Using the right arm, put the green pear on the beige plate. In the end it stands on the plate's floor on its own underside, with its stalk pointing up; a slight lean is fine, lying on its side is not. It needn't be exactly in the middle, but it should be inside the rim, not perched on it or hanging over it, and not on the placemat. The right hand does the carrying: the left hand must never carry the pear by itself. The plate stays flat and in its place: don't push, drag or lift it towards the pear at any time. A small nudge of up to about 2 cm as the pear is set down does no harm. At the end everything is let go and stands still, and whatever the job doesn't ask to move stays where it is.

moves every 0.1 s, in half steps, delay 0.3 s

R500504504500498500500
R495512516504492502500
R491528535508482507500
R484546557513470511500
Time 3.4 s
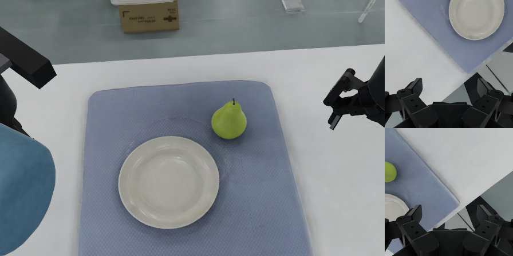C557 R564624329498600500581501441085 L445620320502600502579499439085

R474566576519458515500
R467584594525446518500
R458598607531436520500
R451608613537428521500
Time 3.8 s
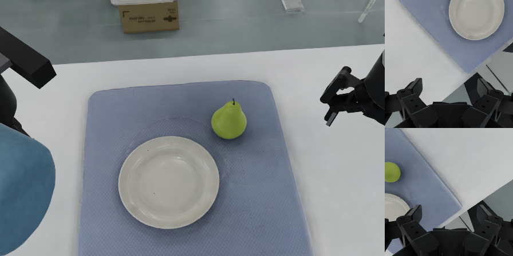C557 R562628335494600505587507451085 L445620320502600502579499439085

R443614614543420519500
R438618610549414518500
R430616601555410516500
R425612591559408512500
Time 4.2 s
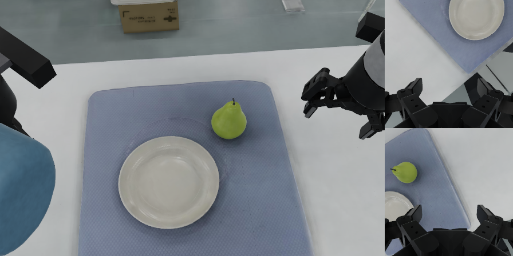C557 R558638347485598515595519475085 L445620320502600502579499439085

R420606576563408511500
R419596560566410507500
R419584542566414505500
R422572526564420501500
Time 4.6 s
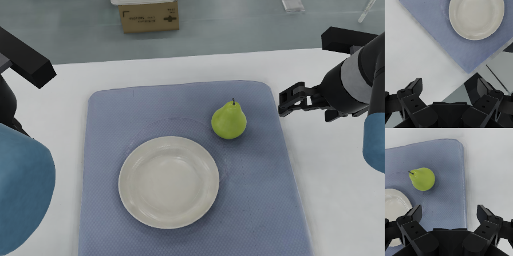C557 R550651360470591529595526516085 L445620320502600502579499439085

R425560514562426501500
R432548503556436498500
R440538496550446498500
R450530492540456497500
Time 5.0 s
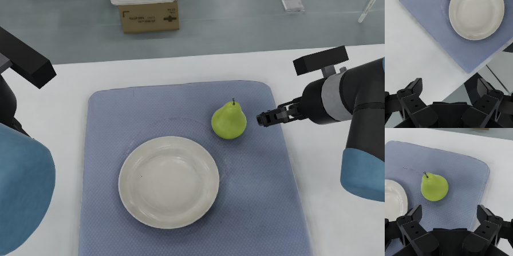C557 R541660366457581540582517554085 L445620320502600502579499439085

R463522489530468498500
R475516490518480499500
R482510493510488501500
R490508493504494500500
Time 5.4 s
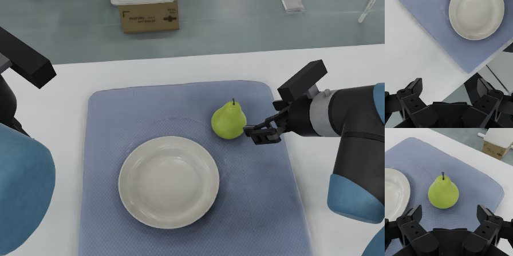C557 R534664366448572545568502574085 L445620320502600502579499439085

R494506494
R496506494
R496506496
R496504496
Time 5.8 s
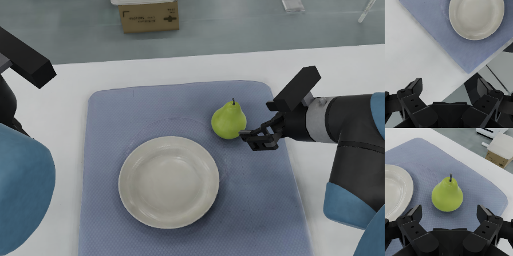C557 R532665366446571546565500576085 L445620320502600502579499439085

hold
hold
hold
hold
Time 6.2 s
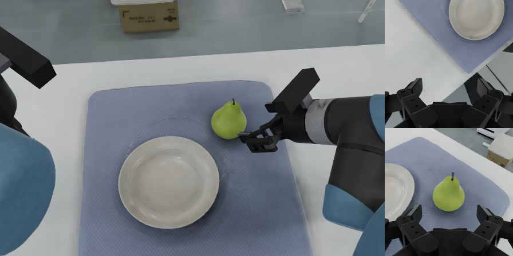C557 R532665365446571546565500576085 L445620320502600502579499439085

hold
R495506508
R489514513
R483522519
R478528524
R474530526
R474530526
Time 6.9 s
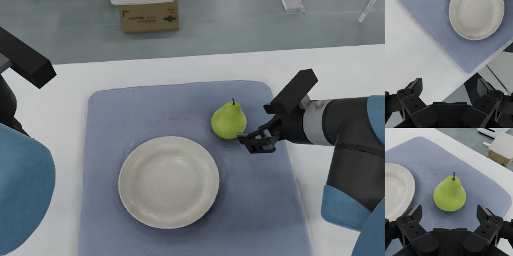C557 R531667366446571545565501576085 L445620320502600502579499439085

R474530526
R474530526
R474532526
R474532528
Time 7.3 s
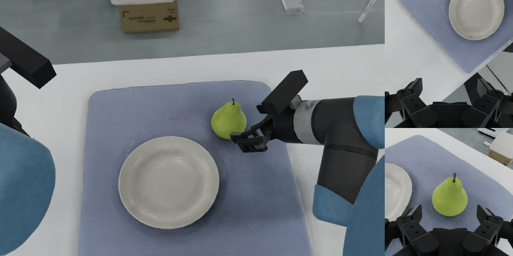C557 R528670368446571545565501576085 L445620320502600502579499439085

R474532528
R474532526
R476530524
R478526522
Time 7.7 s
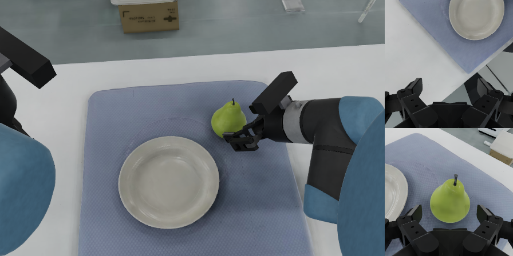C557 R525674371446571545565501576085 L445620320502600502579499439085

R485522519
R487516515
R491510513502500500460
R495506510502500500460
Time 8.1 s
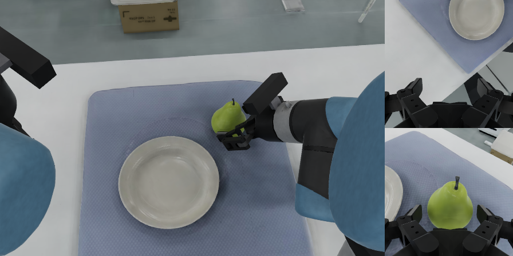C557 R522678373446571545565501576085 L445620320502600502579499439085

R497504508502500500460
R500502506
R500500506502500500460
R500500504502500500460
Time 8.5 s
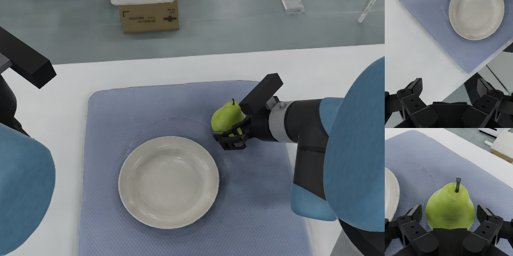C557 R521680374446571545565500576075 L445620320502600502579499439085

R500486504500500500460
R500474502500500500460
R500464502
R500454500
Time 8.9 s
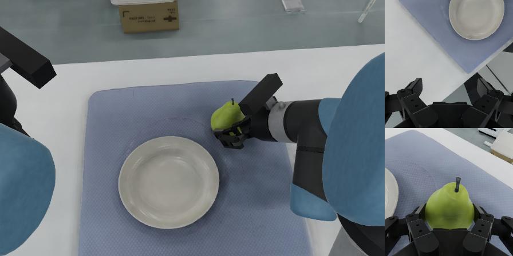C557 R521679375446571546565500576068 L445620320502600502579499439085

R500452500
R500450500
R500448500
R500448498
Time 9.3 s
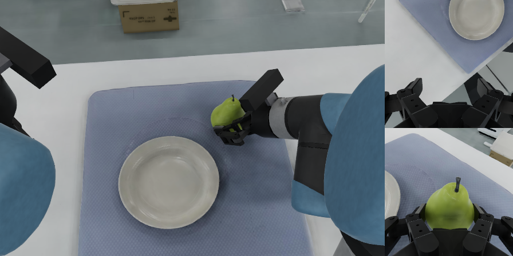C557 R521676375446571546565500576068 L445620320502600502579499439085

R500446498
R500448498
R500460498
R500472500
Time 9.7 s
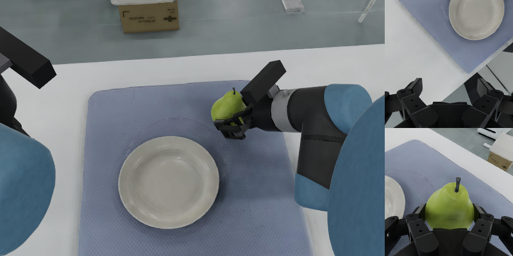C557 R521669375446571546565500576068 L445620320502600502579499439085

R500484500
R500490500
R500494500
R500494498
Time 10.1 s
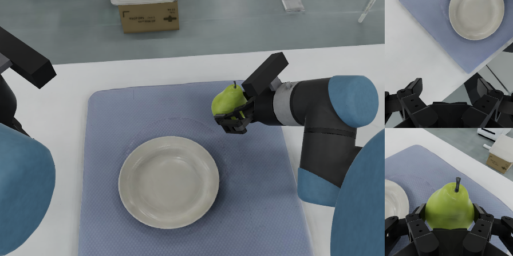C557 R521666375446571546565500576068 L445620320502600502579499439085

R502496498
hold
hold
hold
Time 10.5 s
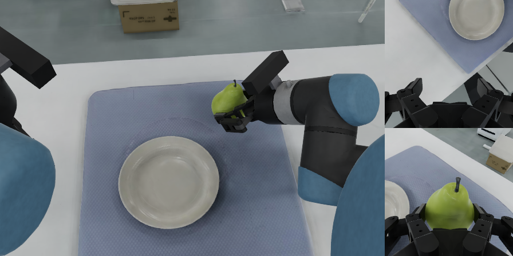C557 R521665375446571546565500576068 L445620320502600502579499439085

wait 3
R455514463500488500490
R361538371500460500490
R282560273500432500490
R301554289500438500490
R352540333500452500490
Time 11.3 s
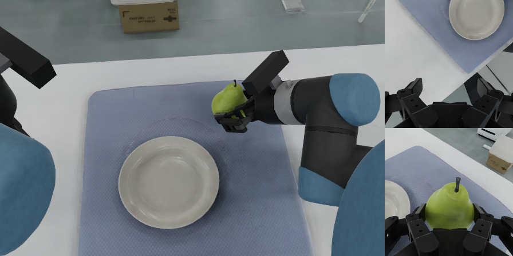C557 R515667370444571543560500580068 L445620320502600502579499439085

R381532347500458500490
R426520396500472500490
R449514428500480500490
R469508458500488500490
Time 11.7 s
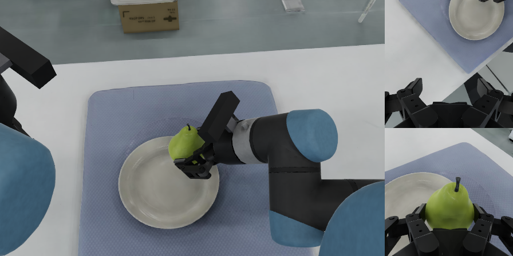C557 R495672347435571529541500591068 L445620320502600502579499439085

R484504477500494500490
R491502487
R494500494
R496500496
